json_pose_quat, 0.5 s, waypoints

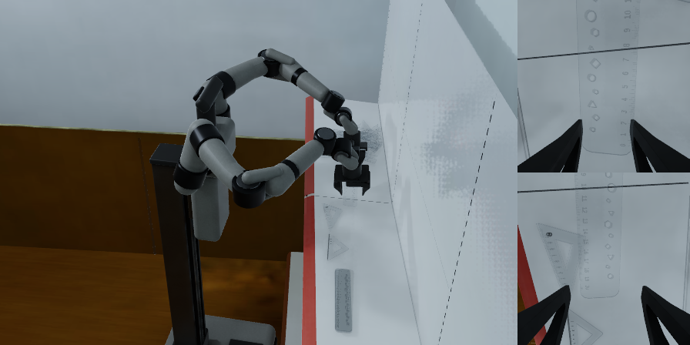R 506 -47 114, 9 25 -97, 99 3 10, 62. L 498 136 75, 10 -25 -96, -100 -3 -9, 43. Base. Camera 492 -1514 1170, -16 81 -56, 98 19 0
{"right": {"position": [0.506, -0.047, 0.114], "rotation": [0.055, -0.686, -0.716, -0.119], "gripper": 0.062}, "left": {"position": [0.498, 0.136, 0.075], "rotation": [0.056, 0.708, -0.694, 0.123], "gripper": 0.043}, "base": [0.000, 0.000, 0.000]}

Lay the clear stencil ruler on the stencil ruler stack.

{"right": {"position": [0.507, -0.048, 0.108], "rotation": [0.051, -0.687, -0.715, -0.119]}, "left": {"position": [0.499, 0.134, 0.076], "rotation": [0.055, 0.708, -0.693, 0.127], "gripper": 0.037}}
